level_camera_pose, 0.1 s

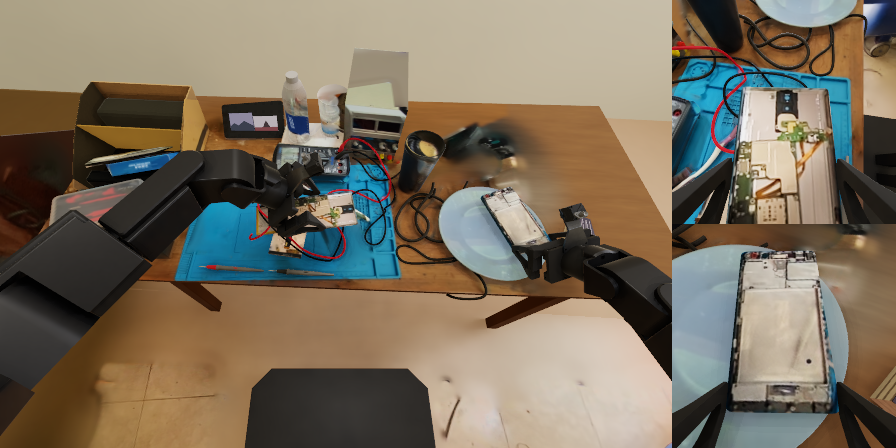R 419 553 272, -15 71 69, 96 -8 28, 82. L -32 483 310, 70 71 10, 15 -1 -99, 78. Base. Camera 600, 1 87 50, 100 -1 0
R605638318485571569596492528082 L492621328570571510515499401078 B500500500

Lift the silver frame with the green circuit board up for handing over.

R605638318485571569596492528070 L497620327571570498498499400066
